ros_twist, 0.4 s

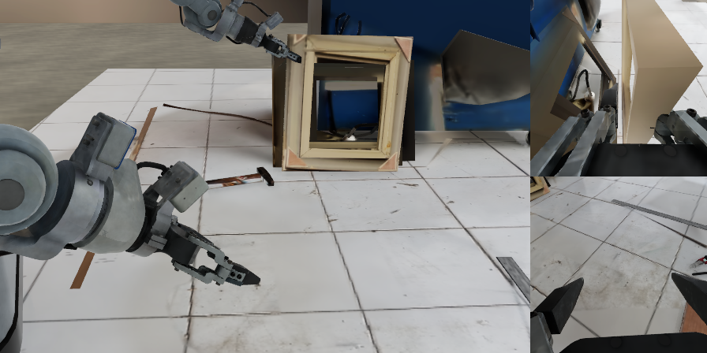R 305 -340 242, 79 20 -58, 25 -97 0, 101. L 773 468 313, 85 -27 -46, -29 -96 3, 25. Camera 115 -919 599, 34 86 -37, 93 -37 0

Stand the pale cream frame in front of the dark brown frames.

right_twist: {linear: {x: 0.000, y: 0.000, z: 0.000}, angular: {x: 0.00, y: 0.00, z: 0.00}}
right_gripper: {position: 0.101}
left_twist: {linear: {x: 0.027, y: 0.012, z: -0.006}, angular: {x: -0.06, y: -0.01, z: 0.01}}
left_gripper: {position: 0.000}
